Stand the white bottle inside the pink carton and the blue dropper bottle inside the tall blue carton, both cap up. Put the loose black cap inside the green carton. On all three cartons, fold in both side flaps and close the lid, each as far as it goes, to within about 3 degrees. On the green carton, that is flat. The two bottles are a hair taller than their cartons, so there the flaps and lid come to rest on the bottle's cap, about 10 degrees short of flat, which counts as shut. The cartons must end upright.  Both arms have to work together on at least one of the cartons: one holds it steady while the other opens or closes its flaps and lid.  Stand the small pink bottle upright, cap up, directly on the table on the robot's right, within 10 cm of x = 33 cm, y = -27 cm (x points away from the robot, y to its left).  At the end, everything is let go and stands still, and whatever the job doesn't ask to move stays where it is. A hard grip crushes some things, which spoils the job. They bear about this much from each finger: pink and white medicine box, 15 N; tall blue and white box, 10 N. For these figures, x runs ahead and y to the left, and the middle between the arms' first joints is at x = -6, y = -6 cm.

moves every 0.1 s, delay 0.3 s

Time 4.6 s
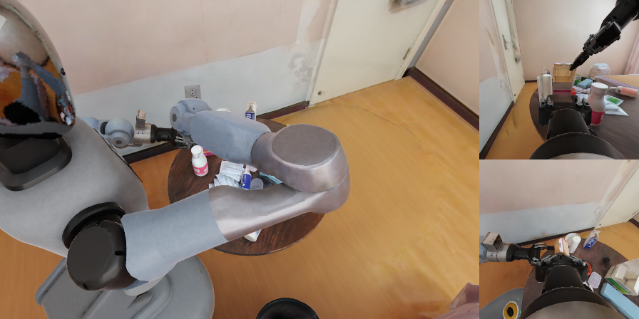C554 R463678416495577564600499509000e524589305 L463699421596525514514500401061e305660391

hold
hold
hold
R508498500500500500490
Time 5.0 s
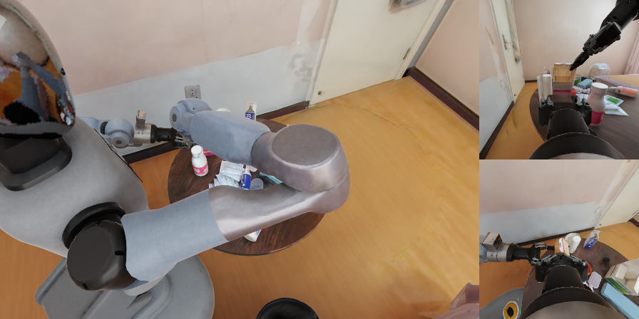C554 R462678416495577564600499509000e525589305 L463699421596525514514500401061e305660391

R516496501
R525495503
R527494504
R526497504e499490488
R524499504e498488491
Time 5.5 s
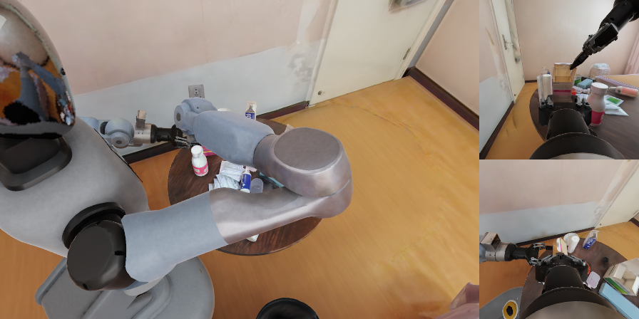C554 R467677416494577564599499510000e525588302 L463699421596525514514500401061e305660391

R516499502
R508499501
R502499500
R502499500
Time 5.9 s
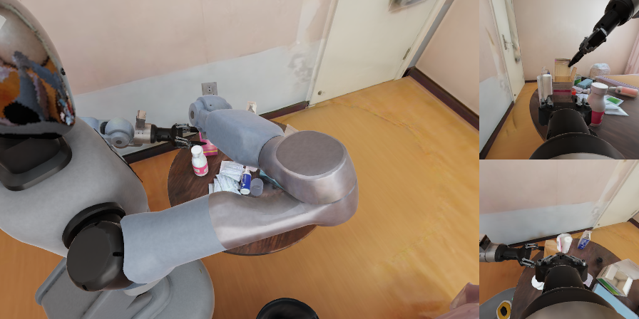C554 R475677418495577564600499509000e525586299 L463699421596525514514500401061e305660391

R502499500
R502499500
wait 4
R498491494
R496483489
R492476482500500500514
R489474476500499500507e493477476
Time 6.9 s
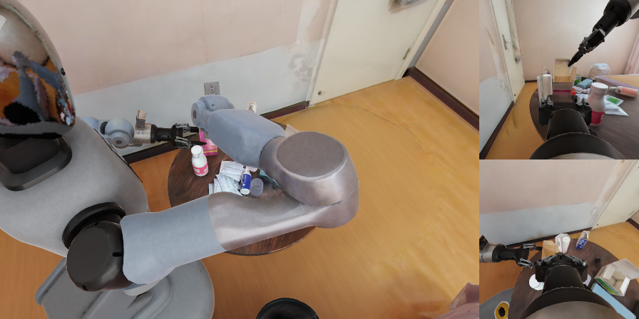C554 R475676417495577564600499509000e525584297 L463699421596525514514500401061e305660391

R484487471501498500516e494481477
R482501468500498500511
R480515464499498500525
R479517467500499500519
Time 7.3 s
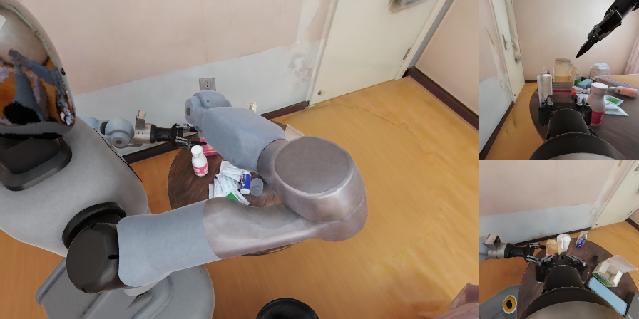C554 R473667410495576564600499509008e524580290 L463699421596525514514500401061e305660391

R478521465499498501529
R477521465499498501520
R482517471499499501522
R484514476499498501512
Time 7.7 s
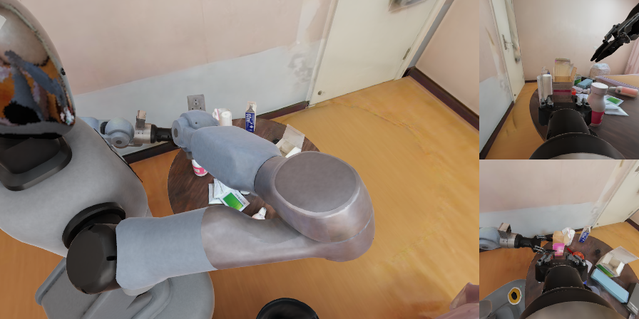C554 R465673396494576564599499511038e524580284 L463699421596525514514500401061e305660391

R492507487500499500507
R496504494
R498501499
R498501499
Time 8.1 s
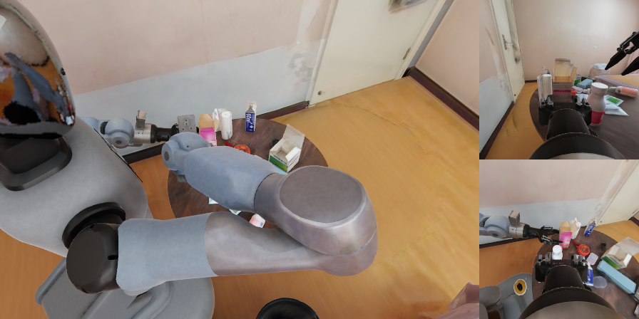C554 R460678387493577564599499513059e525582282 L463699421596525514514500401061e305660391

R498501499
R498501499
R498501499
R498501499
R498501499
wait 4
R499505505
R498510509
R499514513
R499516513
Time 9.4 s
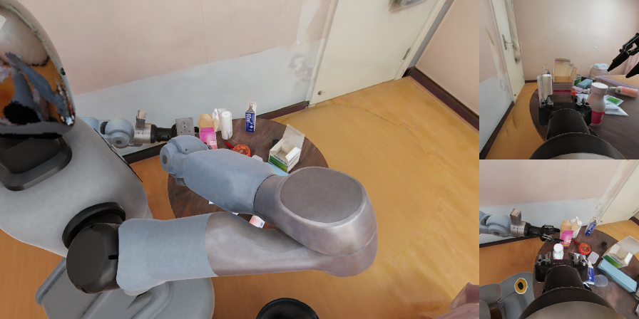C554 R460678387493576564599499513059e525583283 L463699421596525514514500401061e305660391

R499517514
R499517514
R500515513
R500513511
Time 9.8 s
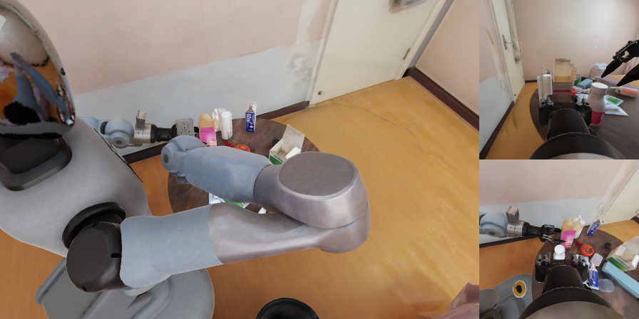C554 R458684392492576564599499513059e526586292 L463699421596525514514500401061e305660391

R501507507499500500469
R501503503499500500469
R502500501500500500477
R501499501500500500491
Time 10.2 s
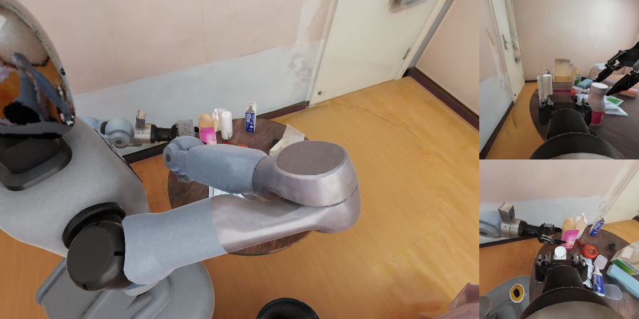C554 R457689396492577563599499513051e526588298 L463699421596525514514500401061e305660391

R501499501500500500491
R501499501500500500491
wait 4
R501488500
R501477499
R500457501
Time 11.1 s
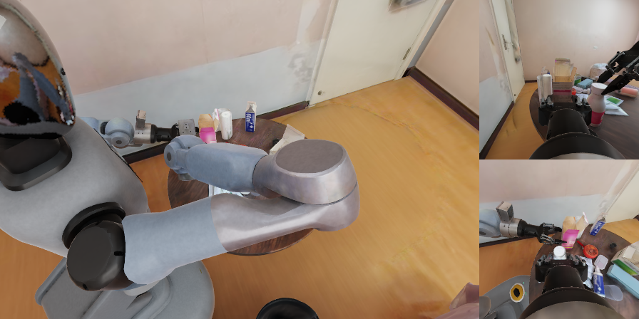C554 R457689396492577563599500513038e526587298 L463699421596525514514500401061e305660391

R499445500
R500434503
R500433502
R501433504
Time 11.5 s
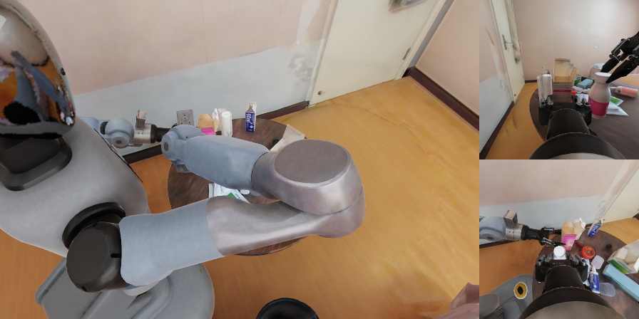C554 R458675395492578562599500513038e524580291 L463699421596525514514500401061e305660391

R502435506
R505452514
R507466522e485477501
R509487531e487480518
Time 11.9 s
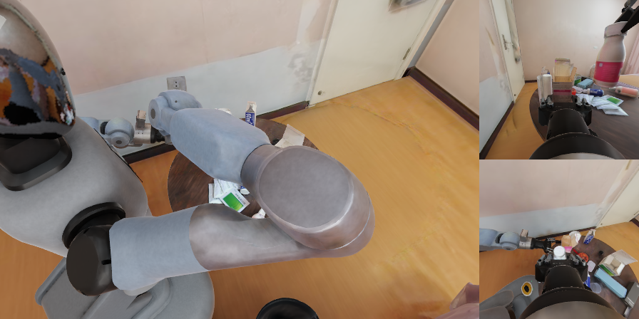C554 R457651395491578562599500513038e518569282 L463699421596525514514500401061e305660391

R512497540
R514505543
R513506543
R511506536e489490530
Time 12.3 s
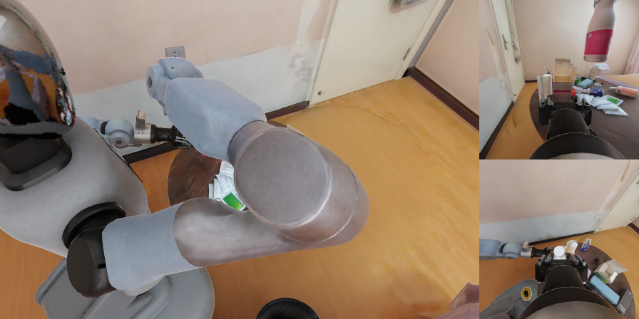C554 R460643406492577563599499514038e514563285 L463699421596525514514500401061e305660391

R509505530e485486524
R508501517
R505500507
hold
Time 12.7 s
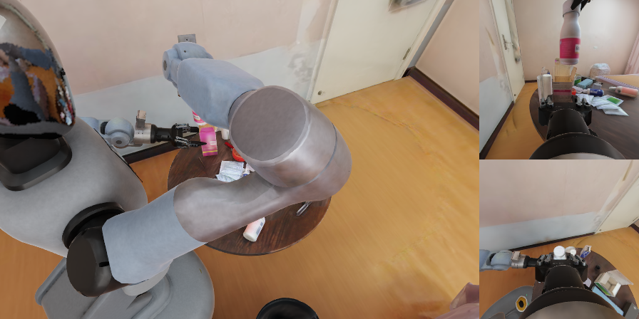C554 R463645420491577563599500514038e512561296 L463699421596525514514500401061e305660391

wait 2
R501510500500501500490
R502519499501502501490
R501529497
R500532497e500503510
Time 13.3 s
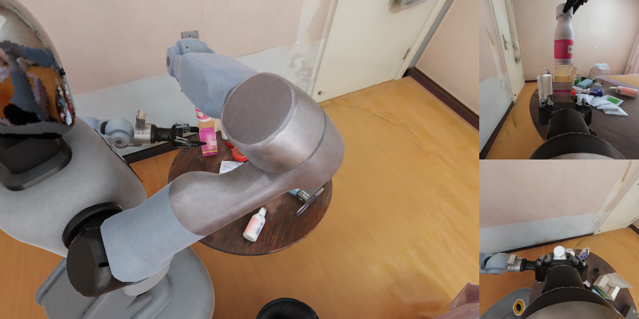C554 R464645423492577564599500512038e511560298 L463699421596525514514500401061e305660391

R500531495e497499510
R499520497
R500524499
R499534499
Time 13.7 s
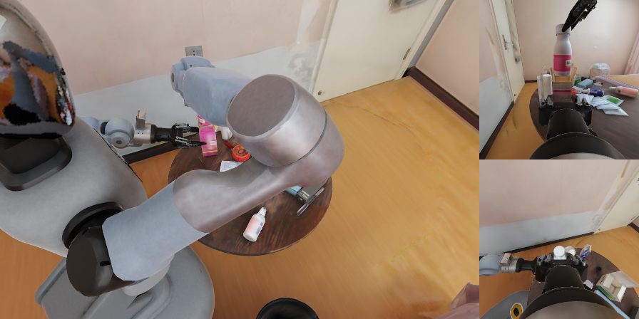C554 R465656422492576564599501511038e512562301 L463699421596525514514500401061e305660391

R499543497
R499545497
R499546497
R499545497
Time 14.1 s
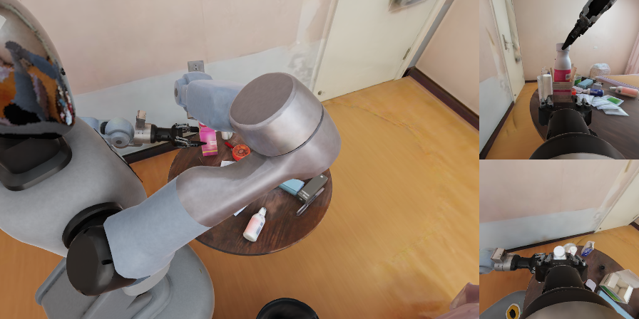C554 R465667422492576565599500511038e513566307 L463699422596525514514500401061e305660391

R499534497e511527512
R500524498e510524506
R500515499
R500512500
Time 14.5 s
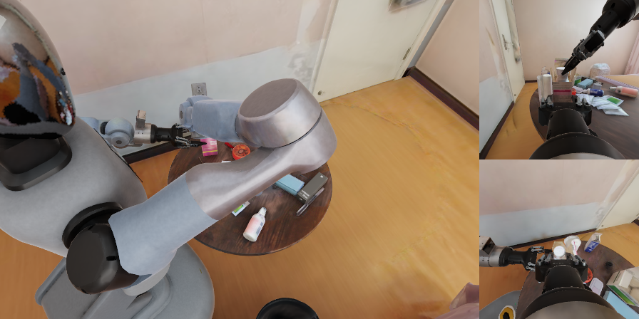C554 R464683422493576564599500512038e515574313 L463699421596525513514500401061e305660391

R501507500500500500514
R500504499499500500507
R501504498
R500504498
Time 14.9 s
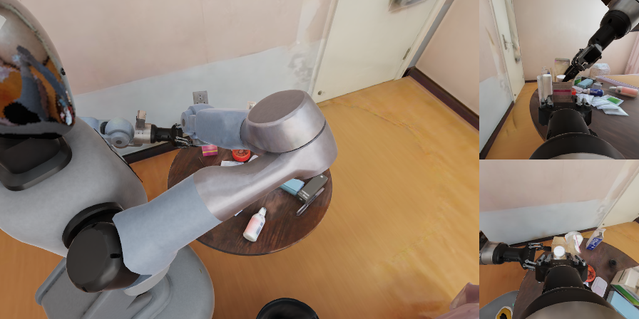C554 R464687422492576564599500512039e517579315 L463699422596525514514500401061e305660391

R500503498
R499503498
R499503498
R500503498
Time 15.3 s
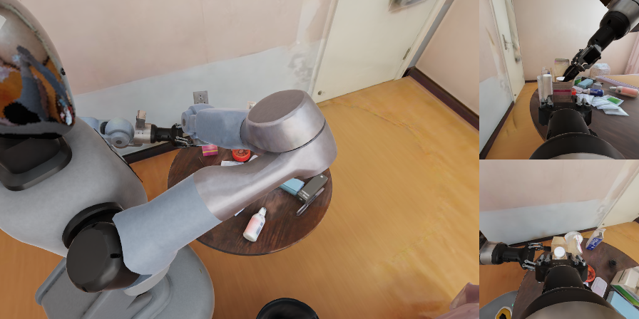C554 R465687422492577564599500511044e517578314 L463699421596525514514500401061e305660391

R500503498
R500503498
R499503498
R499503498
R500502499
R500502499
R500502499
R499502499
R499502499
R499502499
R499502499
R499501499
R499501499
hold
R500492491
R501483484
R503472477
R503465475
R501474477500500499488
R499485480500501499488
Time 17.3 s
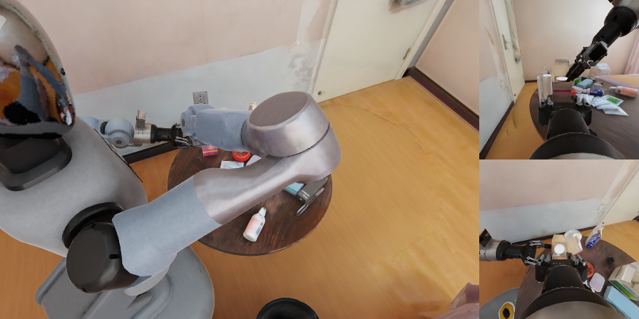C554 R465683416492577563599501511044e518576309 L463699421596525514514500401061e305660391

R498499484499502499474e502500490
R498505487498503499480
R497511497498502500478
R497512506500500500487
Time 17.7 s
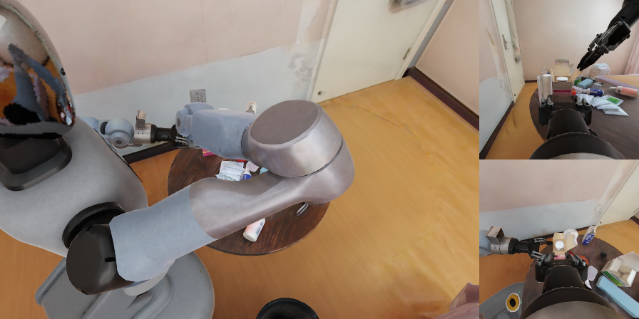C554 R466677408495578562600499509028e518572301 L463699421596525514514500401061e305660391

R499503516500500500488
R499494522
R498493529
R498501530
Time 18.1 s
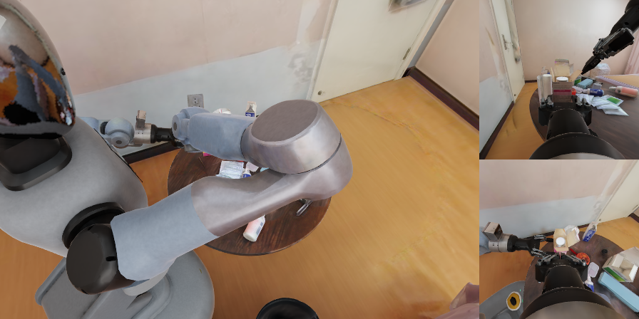C554 R465681408495579561600500508002e518573304 L463699421596525514514500401061e305660391

R499509522
R500512516
R501501508496500499500e500506508
R501488503491500499500e495494505
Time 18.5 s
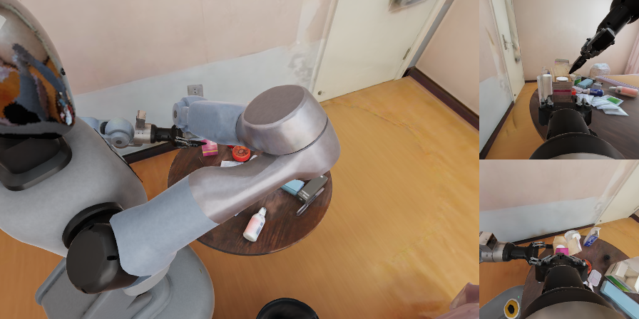C554 R463682418495580560600500508000e516574312 L463699421596525514514500401061e305660391

R499476511490500499500
R500472520490500499500
R500475534495501499500
R500479545
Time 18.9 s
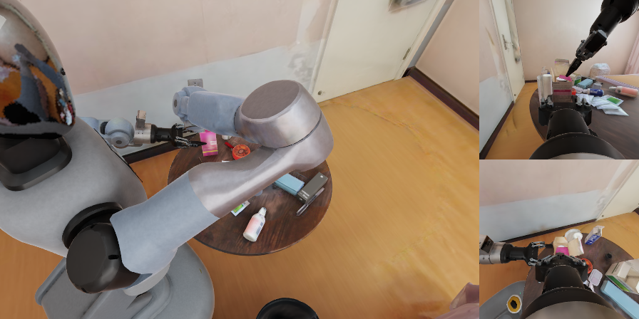C554 R463681419496586550600500508000e513574317 L463699421596525514514500401061e305660391

R499492534
R500502522
R501510507
R501514499
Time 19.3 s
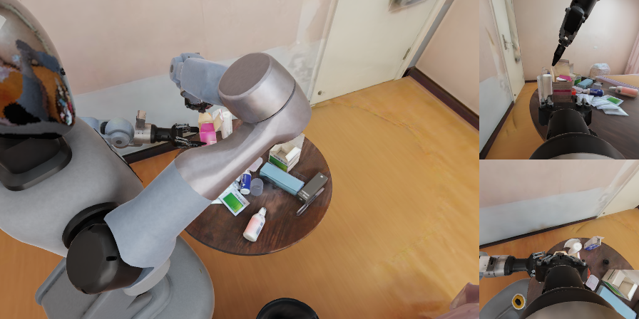C554 R462674432497589546600499508000e507571325 L463699421596525514514500401061e305660391

R503509486
R504504475
R505504473
R504509474
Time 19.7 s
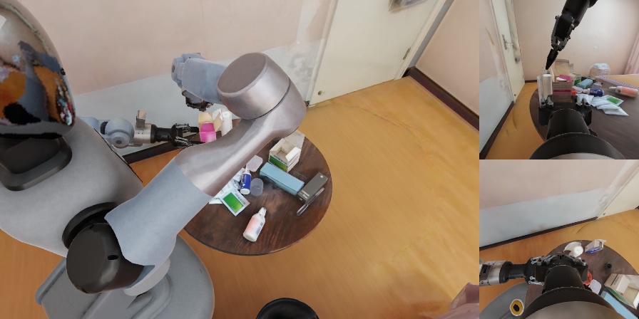C554 R462679432497589546600500508000e507573327 L463699421596525514514500401061e305660391

R502513481
R502513488
R501508495
R502502498
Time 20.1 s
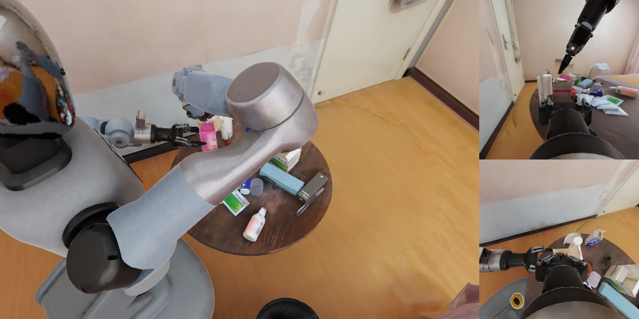C554 R463682423497589546600500507000e510573322 L463699421596525514514500401061e305660391

R502500499
R502500499
hold
hold
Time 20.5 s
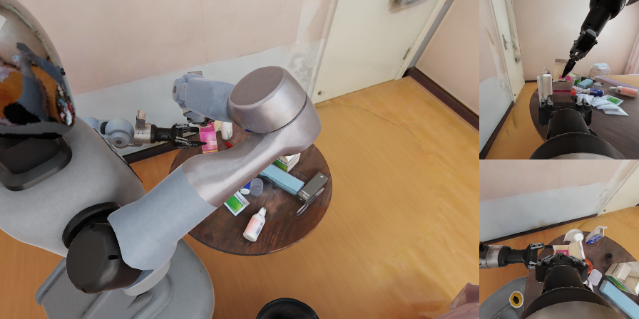C554 R463684421497589546600500508000e512574321 L463699421596525514514500401061e305660391

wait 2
R501496497505499500500
R502491494511499501500
R503487486516499502500
R503484481520498503500
R512489480514498503500
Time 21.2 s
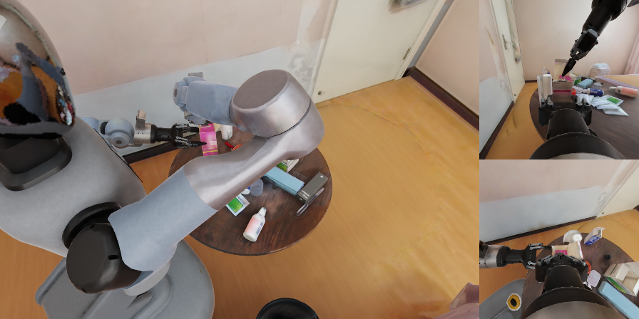C554 R465682421497586551600499508000e513574317 L463699421596525514514500401061e305660391

R520496483506498502500
R534496492503500501500
R542497495
R534501506
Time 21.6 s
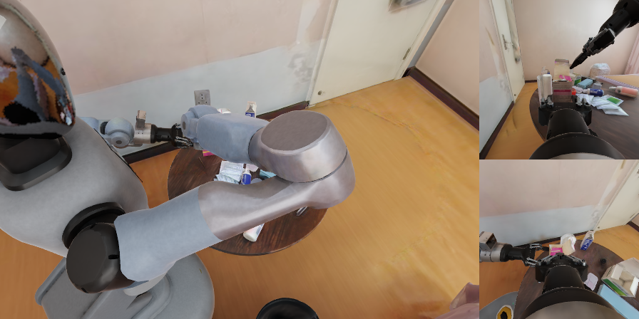C554 R471677415493572569599499510000e522578299 L463699421596525514514500401061e305660391

R521504515e504509503
R504503520e502508515
R494498522
R480492513
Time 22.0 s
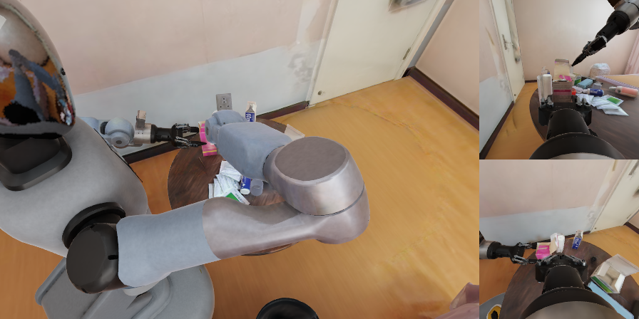C554 R483677415494571570600500509000e524580292 L463699421596525514514500401061e305660391

R472490503
R463494499
R460498501
R465510503
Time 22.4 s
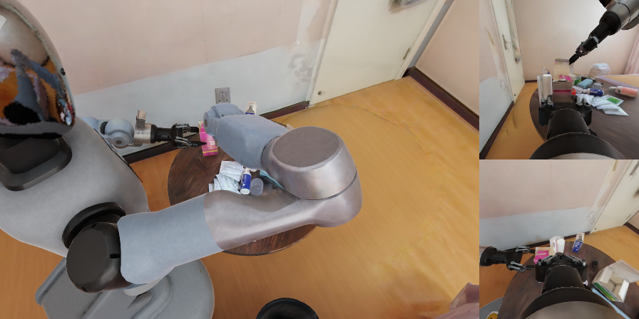C554 R480677420494571570600500508000e523581298 L463699421596525514514500401061e305660391

R471520506
R483520504
R491515502
R498506501
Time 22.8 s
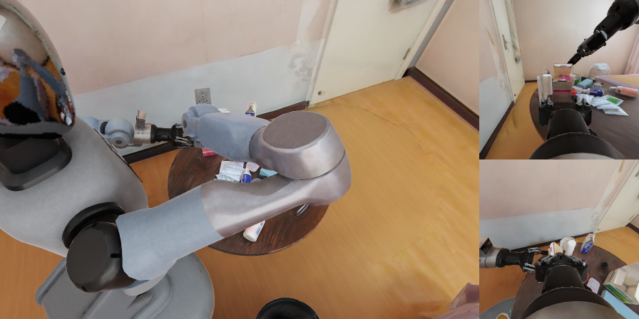C554 R466680421494571570600500509000e522582306 L463699421596525514514500401061e305660391

R498503501
R498501500
R498501500
R498501500
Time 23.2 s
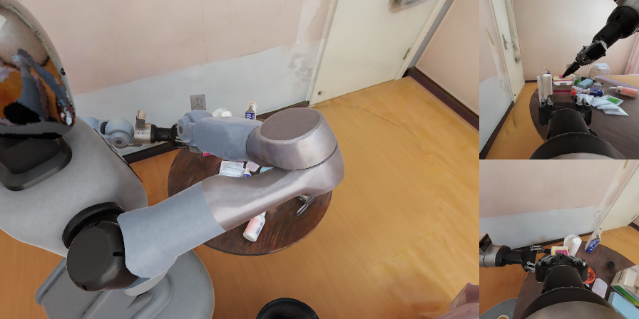C554 R464684422494571570600500509000e521584311 L463699421596525514514500401061e305660391

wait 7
R500491500 L500500500500500500514
R500481501 L500500500500500500512
R508475505500501499500 L500500500500500500509
R516475509500503499500
R535485517498507500500 L488495498
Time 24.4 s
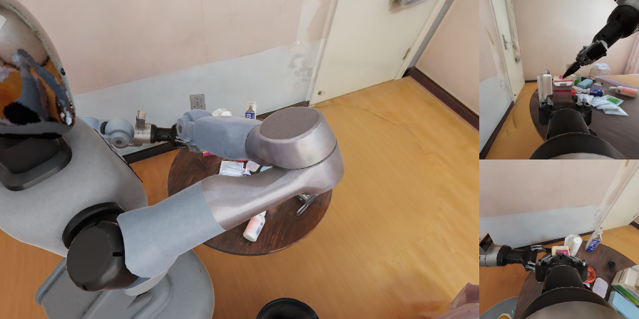C554 R463682421493572569600500509000e521583310 L463699421596525514514500401071e305660391

R549492524496510500500 L477490497
R560497529495512499500 L468486497500501502500
R560498530495512499500 L464482500500502503500
R559499528495512499500 L470471514501506508488
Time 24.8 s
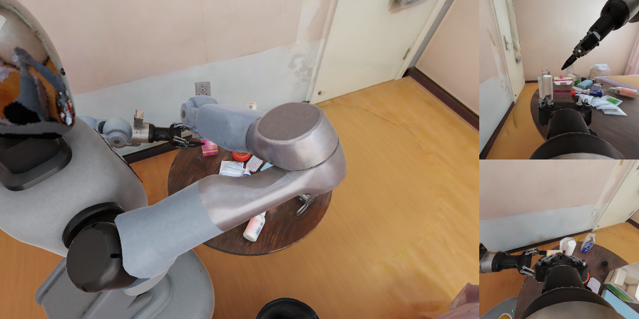C554 R471678424497575566600501504000e520580309 L461697421596524514514500401072e303656391

R557500527495512499500 L476464528501509513488
R543499521496509500500 L497459537503510514478
R532498515498507500500 L512465540503510514484
R517497508499503500500 L537474538503510512474
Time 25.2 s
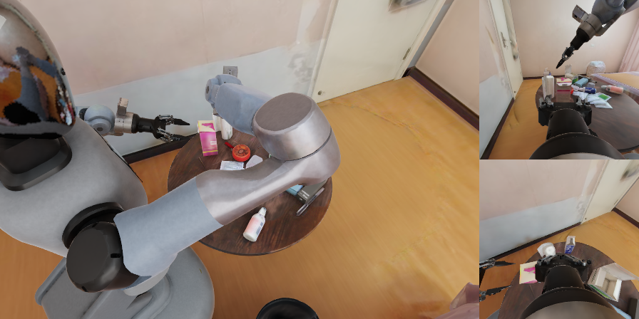C554 R493679434507580559599500488000e518580313 L448689424594533507508499400066e296640391

R507498503 L554483538503508511482
R502498502 L561495531503507510476
R502498501 L561501530502506509484
R502498501 L560506528502505510480
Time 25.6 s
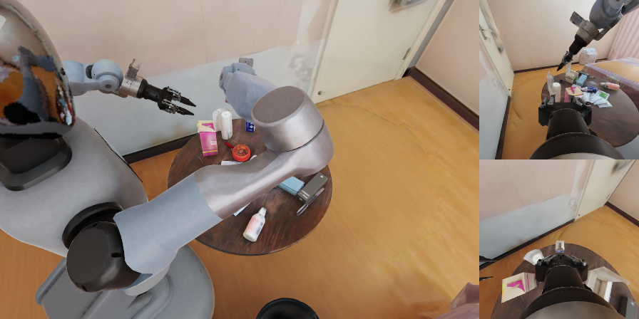C554 R503679439511583555598500481000e517581317 L457677437587549495494500400039e307625413

R502498501e496493501 L560506528502505510487
R502497501e495492502 L547503521501504506485
R503495502 L533502518501502504492
R502495502 L515503511
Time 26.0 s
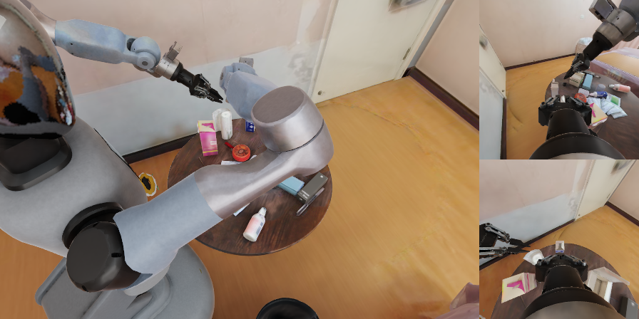C554 R503679439511583555598500481000e517581317 L482676446579560488485500401013e339596438

R502497502 L506500505
R502496501 L500501502
R502496501 L499501500
R502496501
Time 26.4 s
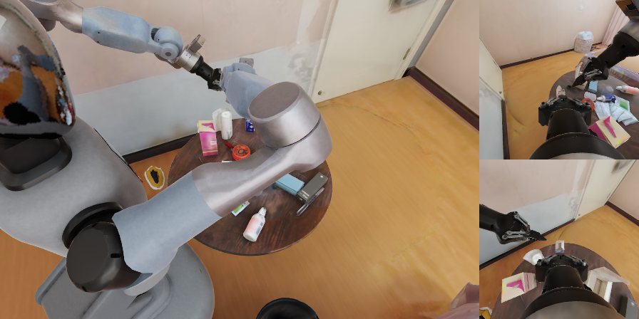C554 R503679439511583555598500481000e516579318 L494676452576564486482500402000e357590443

R502496501
R502496501
R501497501
R501498501
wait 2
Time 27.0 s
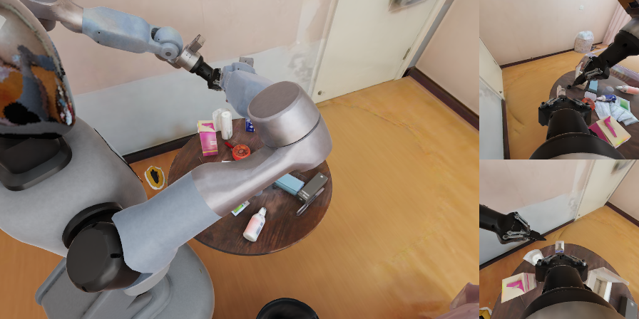C554 R503679439511583555598500481000e516579318 L493677452576564486482500402000e357590443

R502507505 L506505499
R503514509 L511509498
R502522511 L515512497
R503524512 L516513498
R503521512 L517514498
R503518510 L517514497
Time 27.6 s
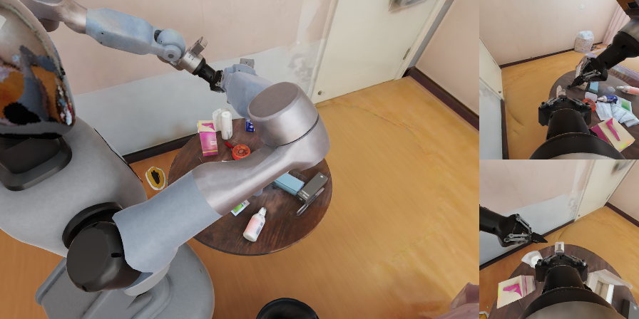C554 R504683442511582556598500481000e516582320 L497679451576564486482500402000e361590444

R502514509 L516512497
R502513508 L514511498
R501508505e502511503 L510505504
R500504502e504509500 L506499509
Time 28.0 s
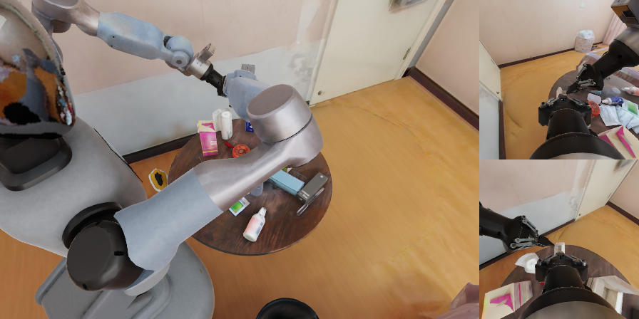C554 R505689446511582556598500481000e516586325 L502684450576564486482500402000e367592445

L504496514
L504496515
L504499514
L504501512
